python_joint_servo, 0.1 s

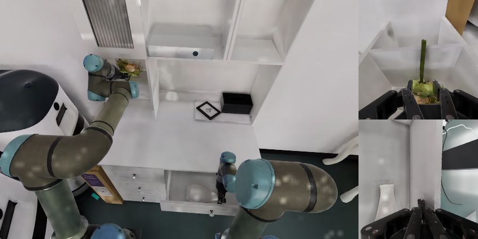R joints 89 -76 141 -130 -90 -90, 246 -175 -45, -43 0 -90, -90 0 43, 0. L joints 91 -70 81 -145 -94 5, 785 429 368, 67 -6 -74, 8 100 0, 44. Camera -86 49 1044, 65 3 -76, 6 -100 2
right.servo_j([1.554, -1.329, 2.457, -2.272, -1.574, -1.572])
right.gripper.move(0.000)
left.servo_j([1.583, -1.213, 1.419, -2.529, -1.645, 0.080])
left.gripper.move(0.044)

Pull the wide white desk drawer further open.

right.servo_j([1.551, -1.334, 2.472, -2.244, -1.576, -1.575])
left.servo_j([1.583, -1.212, 1.417, -2.529, -1.646, 0.080])
